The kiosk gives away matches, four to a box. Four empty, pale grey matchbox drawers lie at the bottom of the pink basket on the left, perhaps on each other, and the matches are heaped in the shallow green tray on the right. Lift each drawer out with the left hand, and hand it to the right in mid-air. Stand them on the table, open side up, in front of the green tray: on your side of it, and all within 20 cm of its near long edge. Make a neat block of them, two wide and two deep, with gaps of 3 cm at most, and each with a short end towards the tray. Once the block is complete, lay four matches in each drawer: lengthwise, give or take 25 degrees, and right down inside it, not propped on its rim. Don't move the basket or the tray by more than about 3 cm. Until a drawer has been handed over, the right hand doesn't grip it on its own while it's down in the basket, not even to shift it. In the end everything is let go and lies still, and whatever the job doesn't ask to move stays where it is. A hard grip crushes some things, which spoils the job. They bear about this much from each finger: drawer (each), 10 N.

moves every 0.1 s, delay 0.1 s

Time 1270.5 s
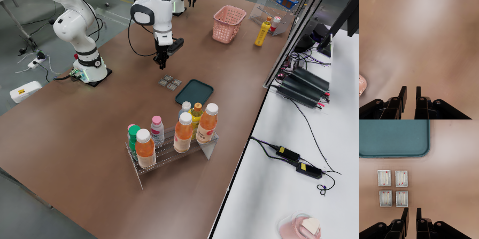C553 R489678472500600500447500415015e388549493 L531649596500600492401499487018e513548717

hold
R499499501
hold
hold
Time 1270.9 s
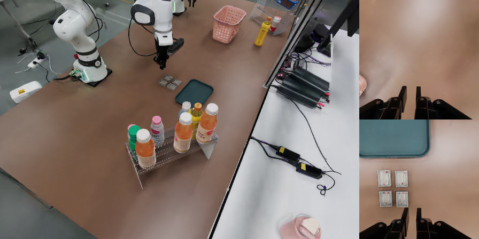C553 R489678472500600500447500415015e389549493 L531649596500600492401499487018e513548717

hold
hold
hold
hold
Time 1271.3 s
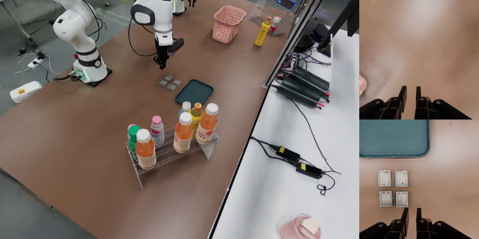C553 R489678472500600500447500415015e389549493 L531649596500600492401499487018e513548717

hold
hold
hold
hold
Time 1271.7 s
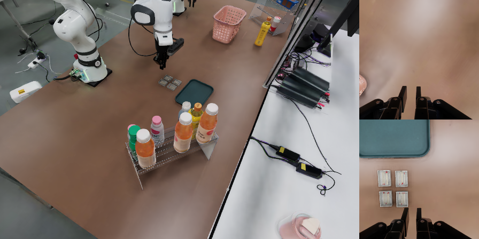C553 R489678472500600500447500415015e389549493 L531649596500600492401499487018e513548717

done
